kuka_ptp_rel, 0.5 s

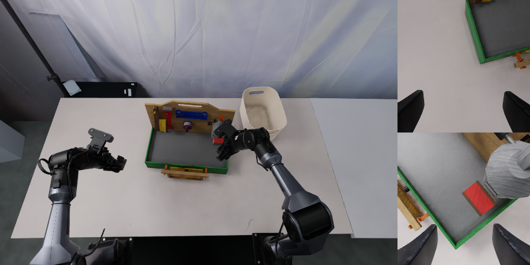R joints 19 96 -76 16 55 -35, 358 -128 199, 29 30 -91, 71 -70 0, 59. L joints 9 76 -65 -15 65 35, 297 290 249, 40 -16 -90, -38 -92 -1, 87. Camera -7 -1 988, 48 -3 -88, -2 -100 2

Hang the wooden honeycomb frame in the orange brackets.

R: PTP_REL {A1 -7.93, A2 0.29, A3 -2.89, A4 -1.33, A5 0.24, A6 5.41}
R: GRIP(60.2)
L: GRIP(88.4)
